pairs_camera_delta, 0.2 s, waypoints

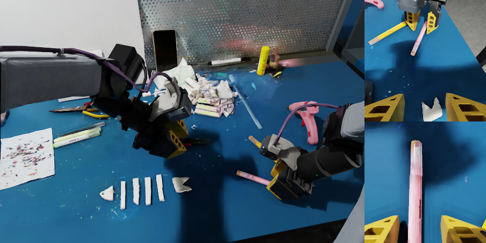R 210 135 674, -52 42 75, 42 -64 65, 35. L -1 40 599, 80 49 35, -11 68 -73, 35. Camera 579, 0 -73 -69

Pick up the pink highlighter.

R: position x=-4 y=+11 z=+0 rotation rx=-3.2 ry=-1.5 rz=+0.9 grip=-1 | L: position x=-1 y=+0 z=+0 rotation rx=-0.6 ry=-0.3 rz=+0.0 grip=-1
